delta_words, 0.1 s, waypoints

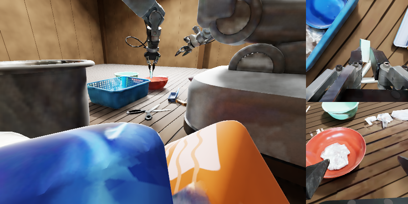R 214 38 1211, -56 58 59, 73 1 69, 101. L -10 117 868, -6 93 35, 99 2 10, 13. Camera 330, 0 35 94, 100 0 0

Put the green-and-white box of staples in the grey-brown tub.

R down 1 away 1 tipaway 0 L left 55 up 46 near 31 tipnear 1 ccw 7 tipleft 4 close 13
